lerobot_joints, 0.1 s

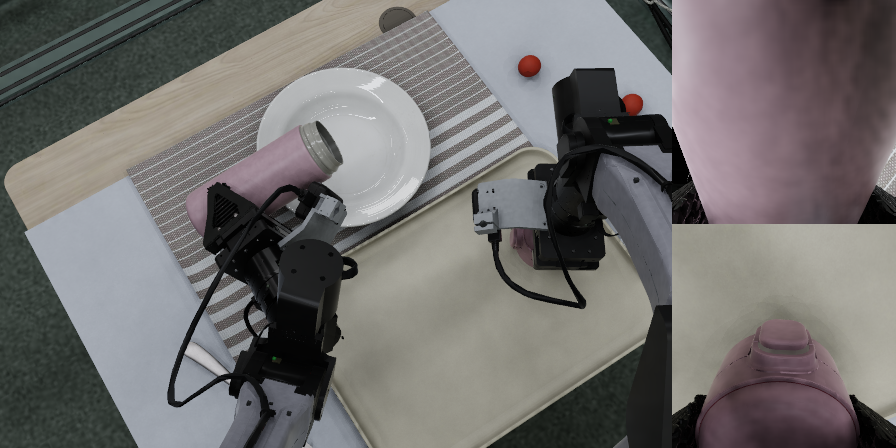R joints -29 98 68 -57 0 -88, 270 -380 63, 4 -2 -100, 85 -53 5, 65. L joints -46 124 73 31 -42 53, 466 -93 110, 96 -5 -27, -27 -37 -89, 65. Camera 116 -6 956, 30 -19 -93, -52 -85 0
{"right_j1.pos": -29.5, "right_j2.pos": 97.8, "right_j3.pos": 67.6, "right_j4.pos": -56.9, "right_j5.pos": -0.2, "right_j6.pos": -87.8, "right_grip.pos": 69, "left_j1.pos": -46.2, "left_j2.pos": 123.7, "left_j3.pos": 72.5, "left_j4.pos": 30.9, "left_j5.pos": -41.7, "left_j6.pos": 53.5, "left_grip.pos": 69}

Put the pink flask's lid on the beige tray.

{"right_j1.pos": -29.8, "right_j2.pos": 98.8, "right_j3.pos": 63.9, "right_j4.pos": -55.1, "right_j5.pos": 0.3, "right_j6.pos": -86.6, "right_grip.pos": 25, "left_j1.pos": -48.0, "left_j2.pos": 128.8, "left_j3.pos": 78.1, "left_j4.pos": 26.4, "left_j5.pos": -52.2, "left_j6.pos": 54.2, "left_grip.pos": 25}
